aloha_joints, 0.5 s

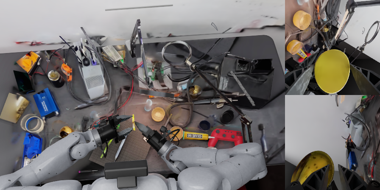R joints -55 -34 -16 -105 142 -27 50, 324 -32 170, 71 70 6, 9 0 -100, 14. L joints 76 -30 -31 -113 -159 20 -3, 318 -13 204, 35 -92 -16, 53 6 85, 63. Camera -28 -36 1335, 39 -3 -92, -8 -100 0
[1.325, -0.525, -0.534, -1.972, -2.772, 0.352, -0.051, 0.81, -0.953, -0.598, -0.279, -1.829, 2.474, -0.476, 0.870, 0.18]

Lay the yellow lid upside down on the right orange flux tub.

[1.324, -0.525, -0.534, -1.972, -2.773, 0.352, -0.051, 0.28, -0.910, -0.331, -0.315, -1.961, 2.389, -0.434, 0.841, 0.20]
